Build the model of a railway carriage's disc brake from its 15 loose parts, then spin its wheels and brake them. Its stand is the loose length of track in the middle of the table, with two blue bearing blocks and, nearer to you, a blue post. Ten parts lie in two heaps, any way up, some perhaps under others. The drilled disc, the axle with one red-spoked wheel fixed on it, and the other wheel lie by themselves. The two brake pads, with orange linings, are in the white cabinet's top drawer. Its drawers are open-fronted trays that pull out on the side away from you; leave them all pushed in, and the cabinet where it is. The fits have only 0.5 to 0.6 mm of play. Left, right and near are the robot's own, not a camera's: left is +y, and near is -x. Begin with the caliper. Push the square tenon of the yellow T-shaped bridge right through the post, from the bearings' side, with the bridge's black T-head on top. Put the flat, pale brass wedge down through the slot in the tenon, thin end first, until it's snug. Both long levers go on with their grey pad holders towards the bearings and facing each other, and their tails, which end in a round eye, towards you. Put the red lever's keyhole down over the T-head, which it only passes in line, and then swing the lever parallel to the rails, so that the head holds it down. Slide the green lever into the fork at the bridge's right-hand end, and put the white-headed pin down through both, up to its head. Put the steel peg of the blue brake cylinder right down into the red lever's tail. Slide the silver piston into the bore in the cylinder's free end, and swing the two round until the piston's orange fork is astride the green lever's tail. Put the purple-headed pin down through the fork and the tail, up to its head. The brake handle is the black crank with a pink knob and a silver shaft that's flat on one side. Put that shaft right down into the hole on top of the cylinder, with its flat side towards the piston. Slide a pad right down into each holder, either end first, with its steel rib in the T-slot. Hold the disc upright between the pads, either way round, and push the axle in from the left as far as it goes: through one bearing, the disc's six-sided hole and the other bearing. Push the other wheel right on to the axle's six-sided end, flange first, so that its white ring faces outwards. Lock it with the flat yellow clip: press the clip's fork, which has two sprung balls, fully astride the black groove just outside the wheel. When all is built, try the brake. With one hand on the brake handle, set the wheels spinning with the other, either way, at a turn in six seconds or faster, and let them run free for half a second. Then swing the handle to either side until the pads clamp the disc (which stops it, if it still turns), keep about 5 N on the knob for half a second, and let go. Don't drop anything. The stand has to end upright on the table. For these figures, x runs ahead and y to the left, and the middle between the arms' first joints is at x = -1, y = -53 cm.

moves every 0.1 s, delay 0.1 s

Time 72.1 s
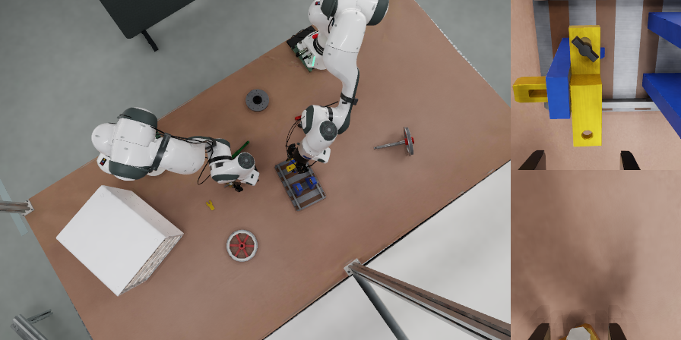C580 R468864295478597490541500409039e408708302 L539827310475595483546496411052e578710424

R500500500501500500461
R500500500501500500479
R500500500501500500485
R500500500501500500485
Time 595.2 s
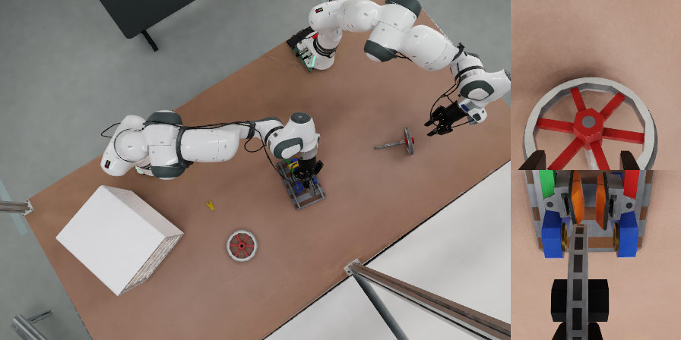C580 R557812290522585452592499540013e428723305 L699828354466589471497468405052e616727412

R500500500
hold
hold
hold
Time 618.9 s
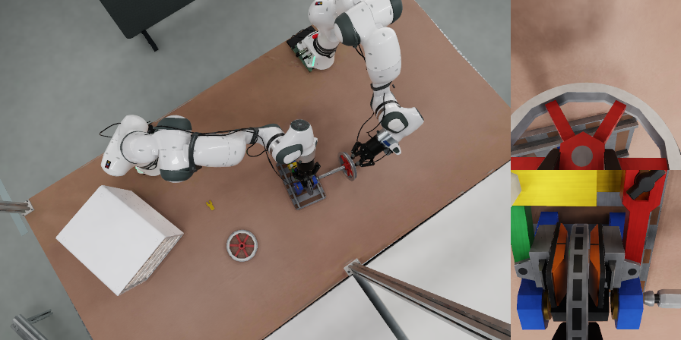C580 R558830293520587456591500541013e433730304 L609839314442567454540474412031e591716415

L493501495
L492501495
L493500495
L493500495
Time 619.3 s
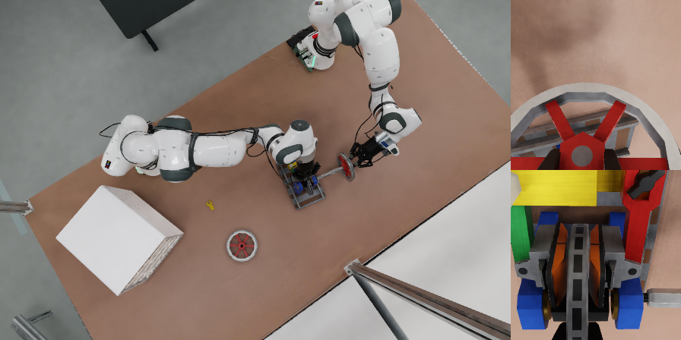C580 R558830293520587456591500541013e433730304 L607839313442567454540474412031e590716415

L493500495
L493500495
L493500495
L492500495
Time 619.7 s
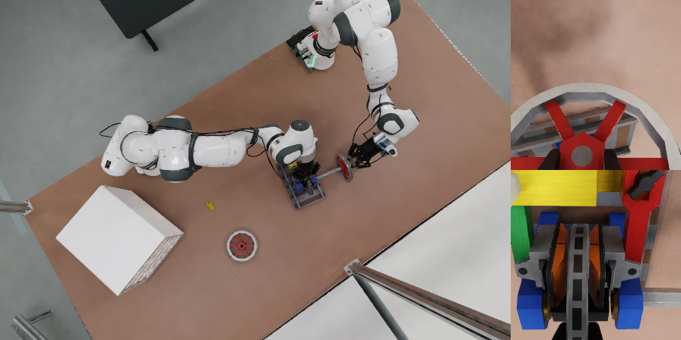C580 R558830293520587456591500541013e433730304 L605839312442567454539473412031e589716415

L493500496
L492500495
L491500495
L492500496
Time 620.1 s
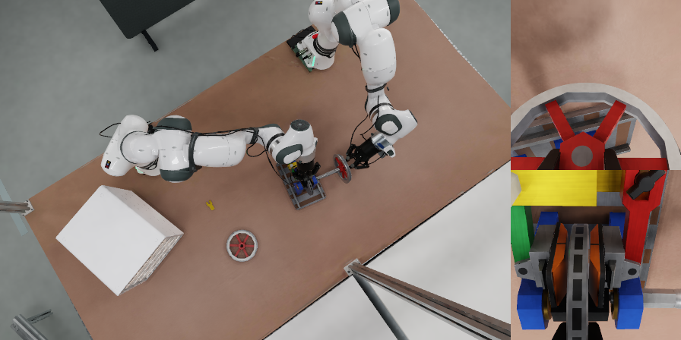C580 R558830293520587456591500541013e433730304 L603839311442567454539473412031e588716415

L491500495
L491500495
L492500496
L491500495
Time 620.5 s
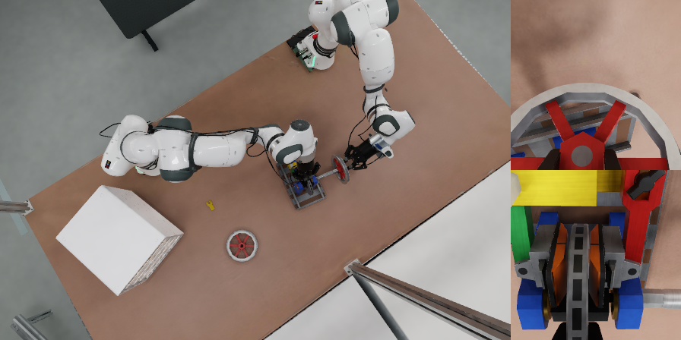C580 R558830293520587456591500541013e433730304 L601839310442567454539472412031e588716415

L491500495
L492500495
L491500495
L491500495
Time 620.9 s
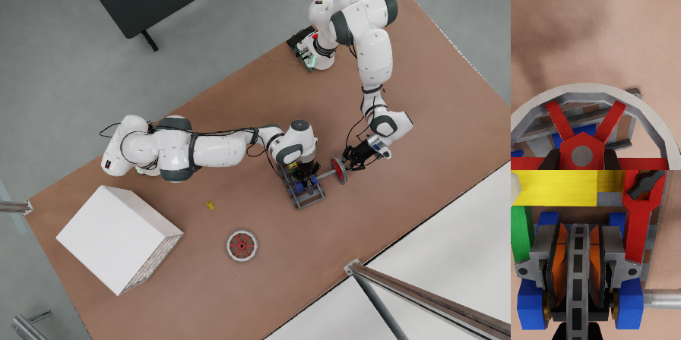C580 R558830293520587456591500541013e433730304 L598839309442567454539472412031e587716415

L492500495
L491500495
L491501494
L492501494
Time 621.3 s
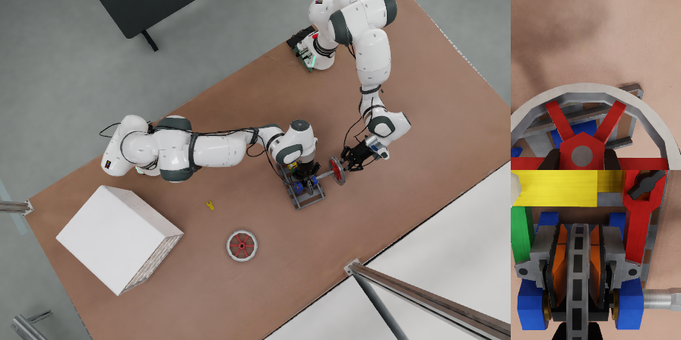C580 R558830293520587456591500541013e433730304 L596839308442567453539472412031e586716415

L491501494
L491500494
L491500494
L491500494
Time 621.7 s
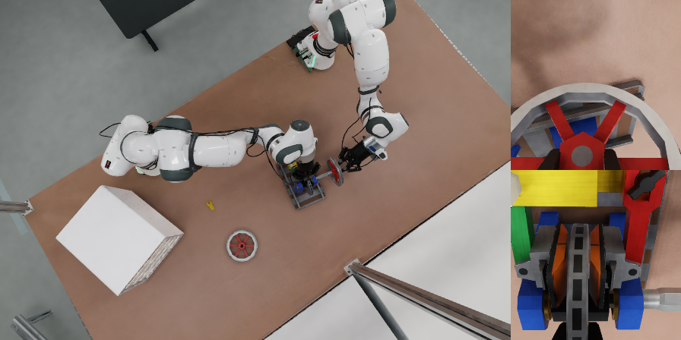C580 R558830293520587456591500541013e433730304 L594839307442567453539472412031e585716415

L490501493
L491501493
L490501493
L490501493
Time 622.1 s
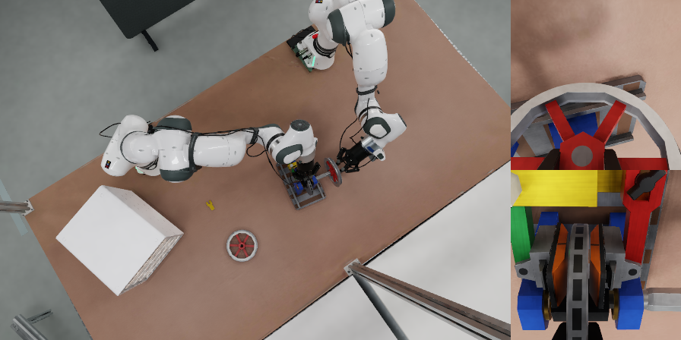C580 R558830293520587456591500541013e433730304 L592839307442567453539472412031e585716415

L491501493
L490501492
L489501492
L489501492
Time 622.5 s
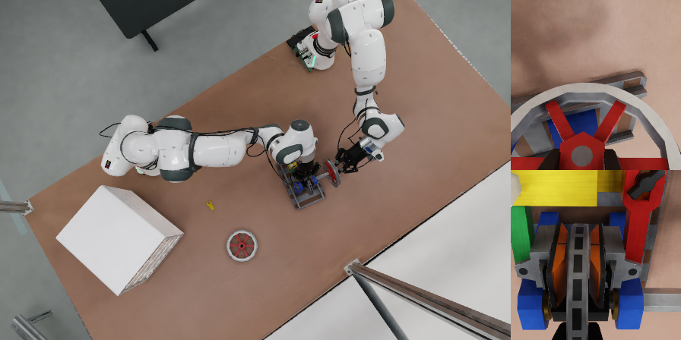C580 R558830293520587456591500541013e433730304 L590839306443567453540472412031e584716415

L488501492
L487502492
L488502492
L488502492
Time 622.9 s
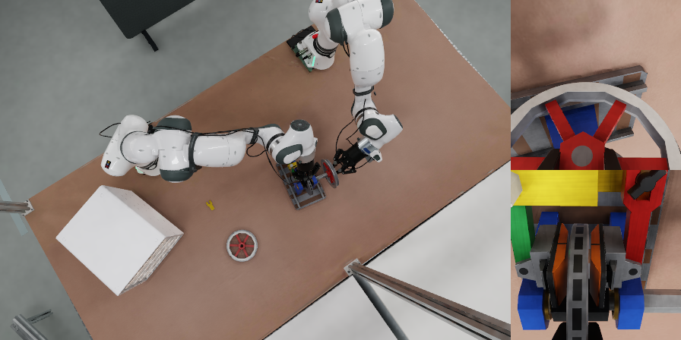C580 R558830293520587456591500541013e433730304 L588838305443567453540472413031e583716415

L487502492
L486502491
L485502491
L484502490
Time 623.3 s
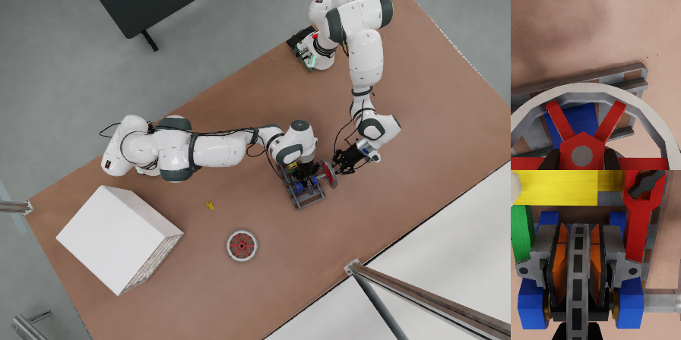C580 R558830293520587456591500541013e433730304 L587838304443567453540472413031e583716415

L485502490
L484502490
L482502489
L482502489
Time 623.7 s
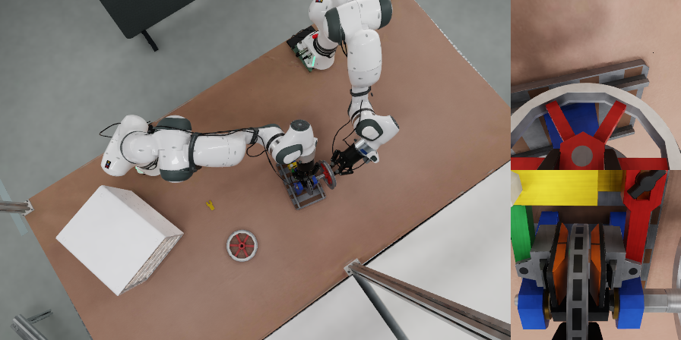C580 R558830293520587456591500541013e433730304 L585838304444568453540472413031e582716415

L482502489
L482501489
L500500500500500500490
L500500500
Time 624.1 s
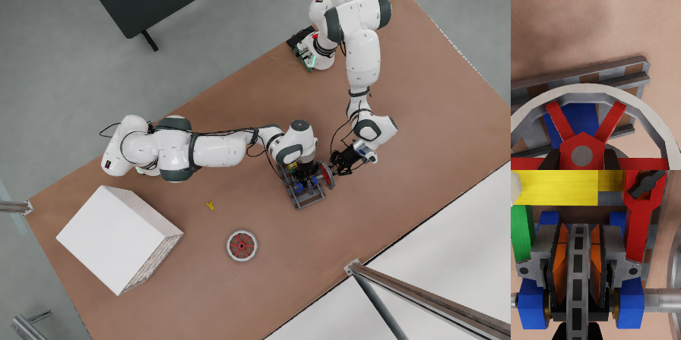C580 R558830293520587456591500541013e433730304 L584838303444568452540472413031e582716415

hold
hold
R501500501500500500523
R501500501500500500523
R501500501500500500523
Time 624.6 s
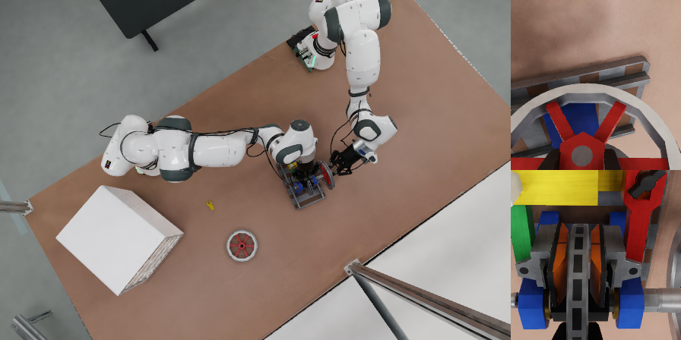C580 R558830293520587456591499541031e433730304 L584838303444568452540472413031e582716415

R500501500500500500512
R500502499
R500503499
R500503499
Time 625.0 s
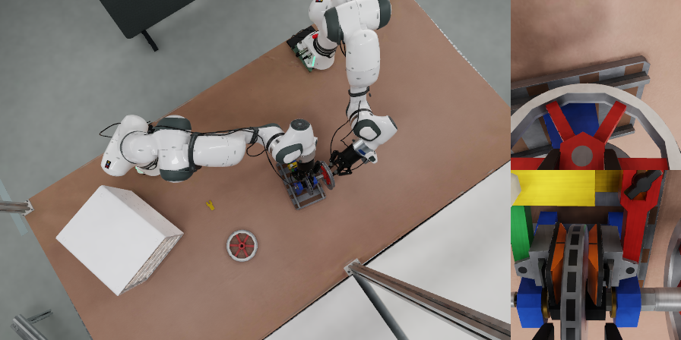C580 R558830293521587456591499541036e433730304 L584838303444568452540472413031e581716415

R500503499
R500502499
R500502499
R500502499
R500502499
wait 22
L500500499
L499501498
L497501497498500500490
L495501496496500499490
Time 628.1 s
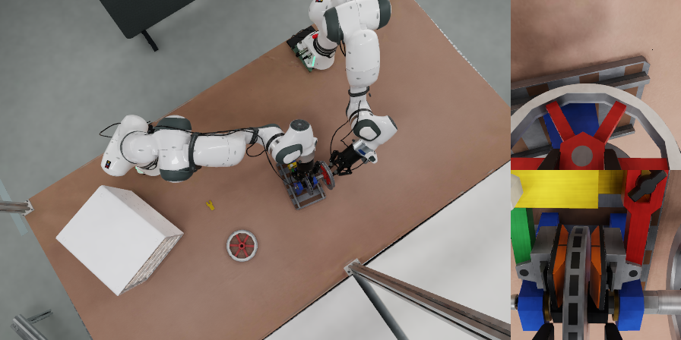C580 R558830293520587456591500541036e433730304 L584838303444568452540472413031e581716415

L492501495493500498490
L491501495492500497490
L490501495495500497490
L490500495
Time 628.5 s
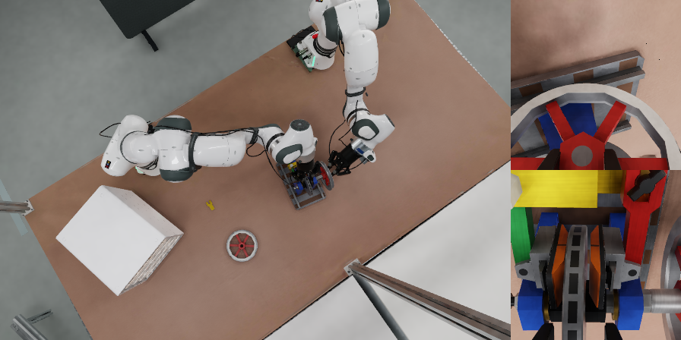C580 R558830293520587456591500541036e433730304 L582839302446566448539465415031e580716415

L490499495504500501490
L490500495508500504490
L489500494513500506490
L488500493516501507490
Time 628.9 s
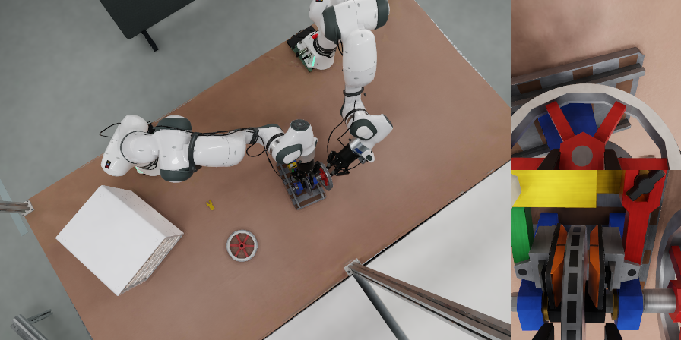C580 R558830293520587456591499541036e433730304 L582838302446567450540468414031e580716415

L486501492515501508490
L484501492514501508490
L482501491506501505490
L480501490500501502490
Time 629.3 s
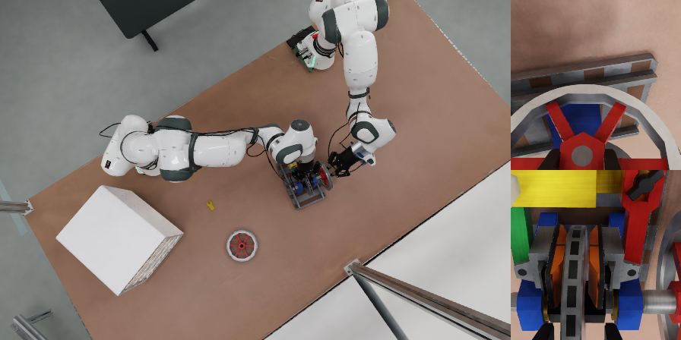C580 R558830293520587456591499541036e433730304 L582838302443570456542479412031e580717414

L478501490494501500490
L477501489490501498490
L478501490491501497490
L481500492493501497490
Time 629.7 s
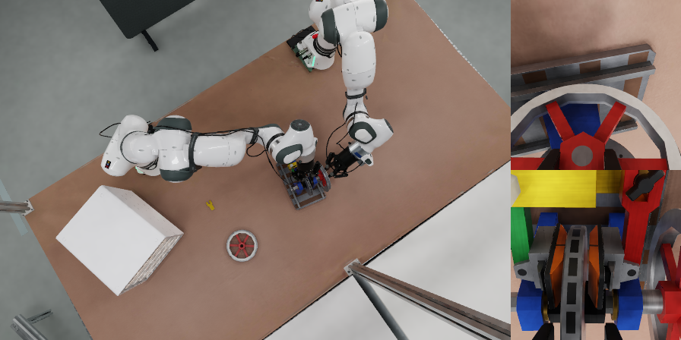C580 R558830293520587456591499541036e433730304 L578839300444567452541472413031e579717414

L485500494499501500490
L488500495503500502490
L491500496504500502490
L491500496504500502490
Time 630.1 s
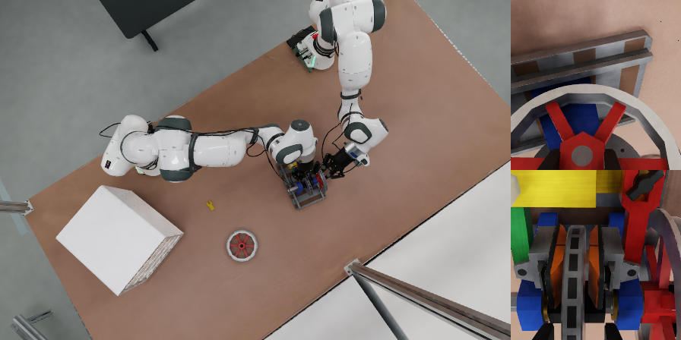C580 R558830293520587456591499541036e433730304 L576839299445567451540470414031e578717414

L493500497504501502490
L495500497504501502490
L497500498504501502490
L498500499504501502490
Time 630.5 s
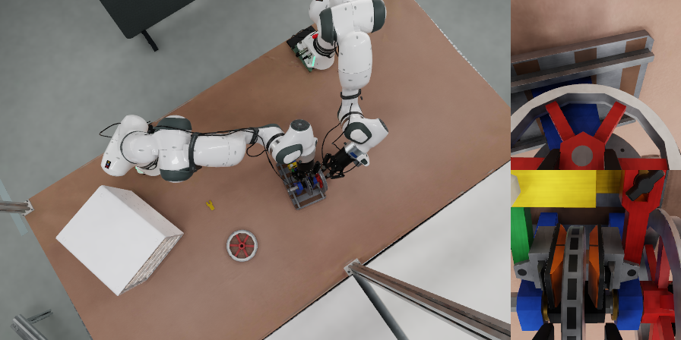C580 R558830293520587456591499541036e433730304 L576839299445567451541470413031e578717414

L498500499504501502490
L498500499504501502490
L498500499504501502490
L498500499504501502490
L498500499504501502490
L498500499503501502490
L498500499503501502490
L498500499503501502490
R500500500500500500528 L498500499503501502490
R500500500500500500528 L498500499503501502490
R500500500500500500526 L498500499503501502490
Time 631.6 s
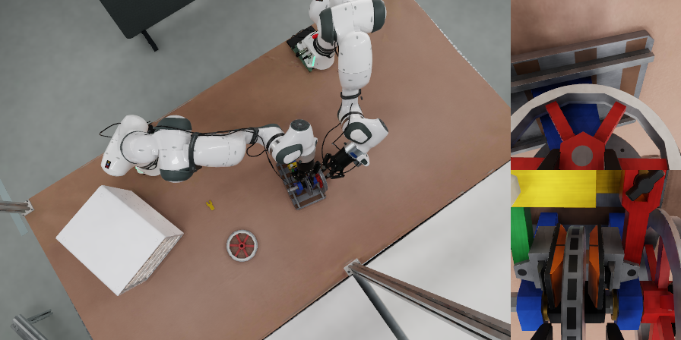C580 R558830293520587456591499541052e433730304 L576839299445567451541471413031e578717414

R500500501500500500512 L498500499503501502490
R500499502 L498500499503501502490
R499497503 L498500499503501502490
R498492505 L498500499503501502490
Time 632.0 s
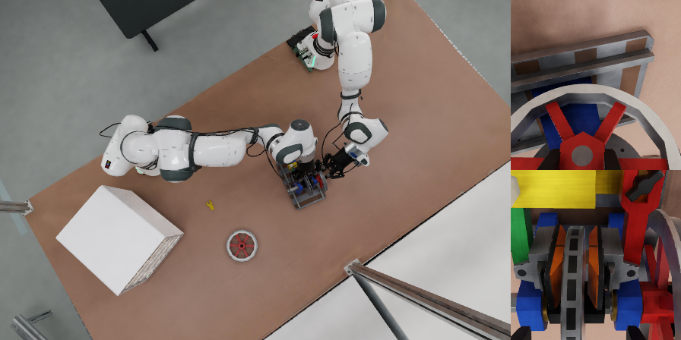C580 R558830294521587456591499541065e433730304 L576839299445567451541471413031e578717414

R496486507 L498500499503501502490
R493476511 L498500499503501502490
R489467514 L498500499503501502490
R479463510502503499500 L498500499503501502490
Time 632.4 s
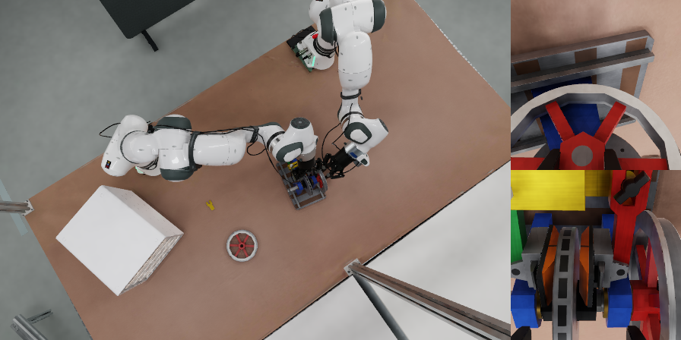C580 R559826296522587456591498542065e432728305 L576839299445567451541471413031e578717414

R471463505504506499500 L498500499503501502490
R457474488508511496500 L498500499503501502490
R444486472511516495500 L498500499503501502490
R434500455515521492500 L498500499503501502490
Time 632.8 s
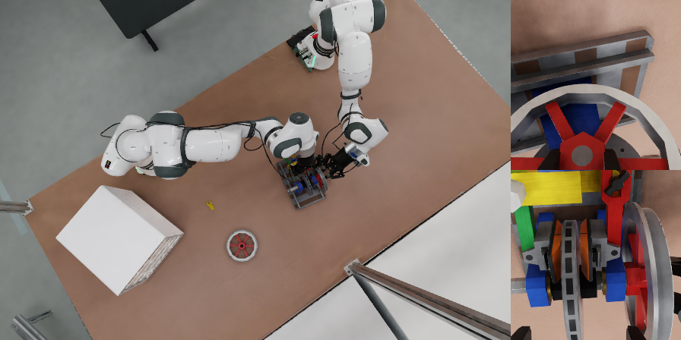C580 R553819293521589460595491530065e425721303 L576839299445567451541471413031e578717414

R427509445517524491500 L498500499503501502490
R423514442518526490500 L498500499503501502490
R422515443519526490500 L498500499503501502490
R422514446518527491490 L498500499503501502490
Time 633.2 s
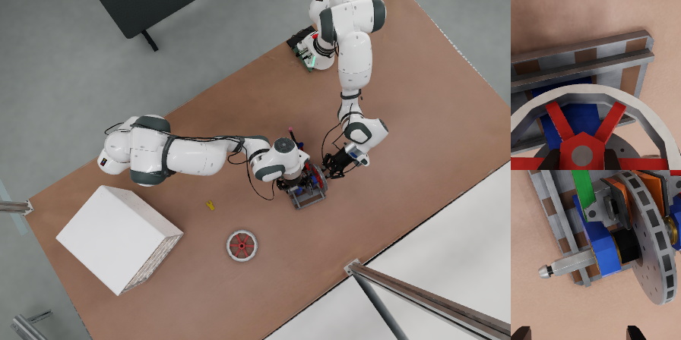C580 R536824273522594473598478501064e414714297 L576839299445567451541471413031e578717414

R423513447518528492490 L498500499503501502490
R425512448518529493491 L498500499503501502490
R427511449518529494500 L498500499503501502490
R429511448518528495500 L498500499503501502490
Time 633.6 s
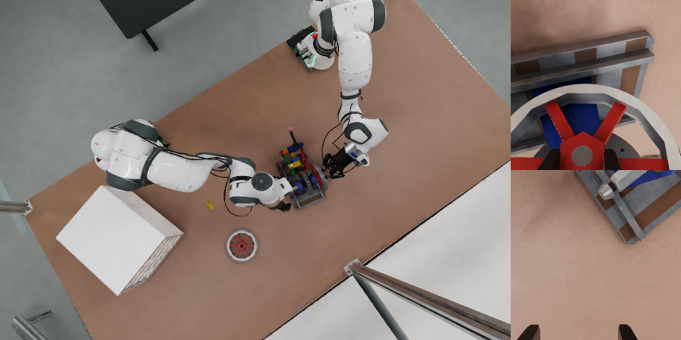C580 R517830254521597485591475466054e404710291 L576839299445567451541471413031e578717414

R431511448517527495500 L498500499503501502490
R433511448517526496500 L498500499503501502490
R434512449517526497500 L498500499503501502490
R435512449517526498500 L498500499503501502490
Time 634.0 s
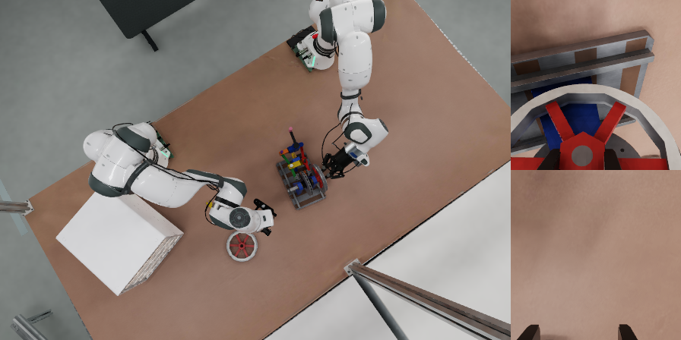C580 R501834237522598496577480439054e397709287 L576839299445567451541471413031e578717414

R437513449518527499500 L498500499503501502490
R444513455517524500500 L498500499503501502490
R452514460516521500500 L498500499503501502490
R467512470513516499500 L498500499503501502490
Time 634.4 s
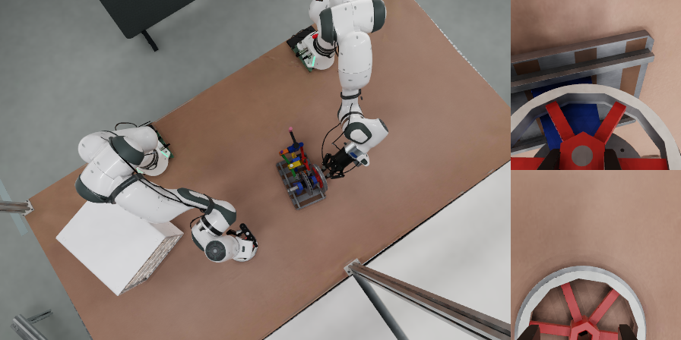C580 R482838220521598505557492418054e392709281 L576839299445567451541471413031e578717414

R479509478511511499500 L498500499503501502490
R491506490507506499500 L498500499503501502490
R497502498505502499500 L498500499503501502490
R500500502503501499500 L498500499503501502490
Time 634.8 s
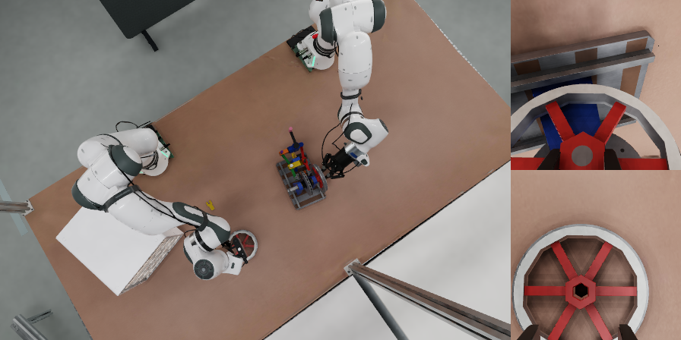C580 R477840214522597510548498412054e390711277 L576839299445568451541471413031e578717414

R500499504 L498500499503501502490
R500499504 L498500499503501502490
R499499504 L498500499503501502490
R499499503 L498500499502501502490
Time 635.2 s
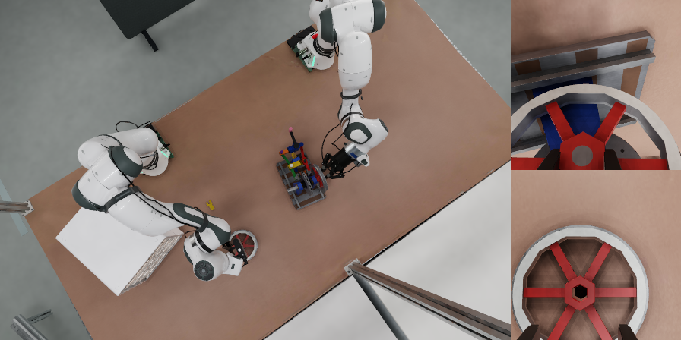C580 R477840214522597511548499412054e390712276 L576839299445568452541471413031e578717414

R499499502 L498500499502501502490
R499498501 L498500499502501502490
L498500499502501502490
L498500499502501502490
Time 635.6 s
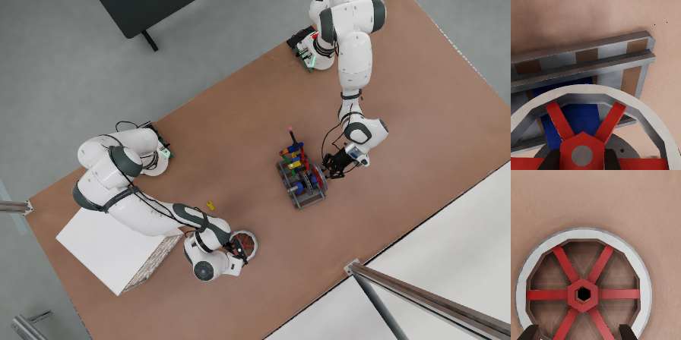C580 R477840215523597512547500412054e390712276 L576839299445568452541472413031e578717414

L498500499502501502490
L498500499502501502490
L498500499502501502490
L498500499502501502490
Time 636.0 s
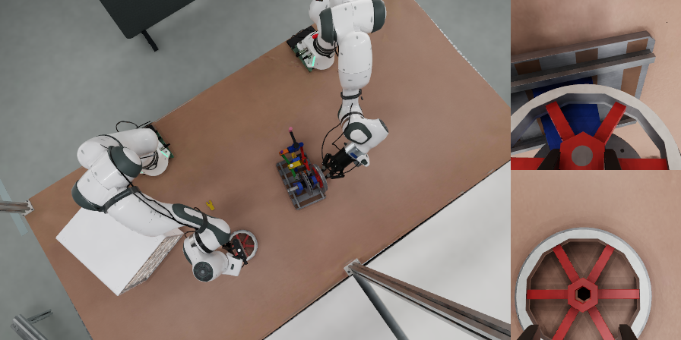C580 R477840214523597512548500412054e390712276 L576839299445568452541472413031e578717414

L498500499502501502490
R501504501 L498500499502501502490
R502509502 L498500499502501502490
R504521503 L498500499502501502490
R507532504 L498500499502501502490
R511544505 L498500499502501502490
R513551503 L498500499502501502490
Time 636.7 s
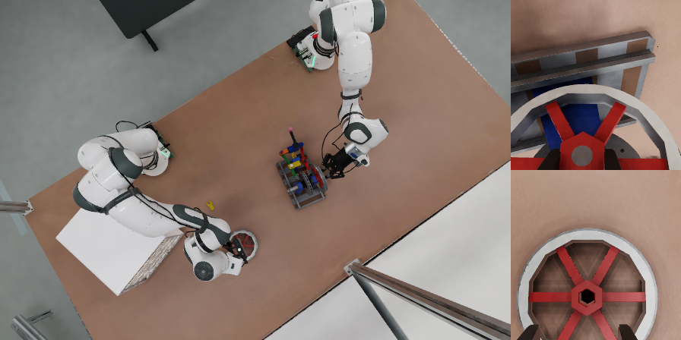C580 R478844216523596514548501412054e390714274 L576839299445568452541472413031e578717414

R512550501 L498500499502501502490
R510545499497499501500 L498500499502501502490
R508535496497499502500 L498500499502501502490
R507527494497500502500 L498500499502501502490
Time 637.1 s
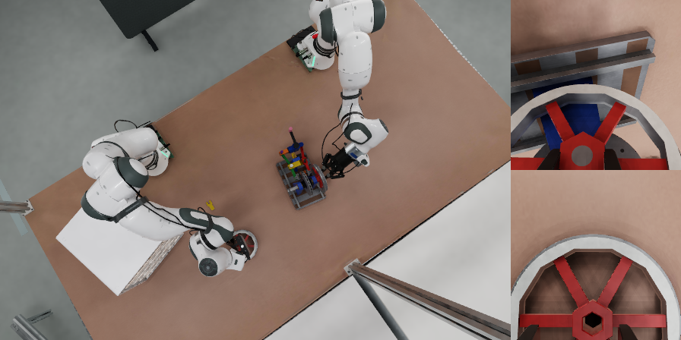C580 R480857219524596516549502413054e393719268 L576839299445568452541472413031e578717414

R506519492496500502500 L498500499502501502490
R505515492496500502500 L498500499502501502490
R503512492496500502500 L498500499502501502490
R503511493496500502500 L498500499502501502490
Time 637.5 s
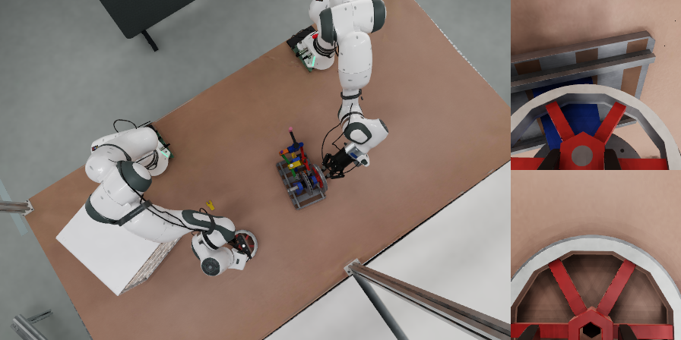C580 R481859219524596516549502413054e395721267 L576839299445568452541472413031e578717414

R502510493496501502500 L498500499502501502490
R502510493496501502500 L498500499502501502490
R502510493496501502500 L498500499502501502490
R502510493496501502500 L498500499502501502490
R502509495497500502500 L498500499502501502490
R502507497 L498500499502501502490
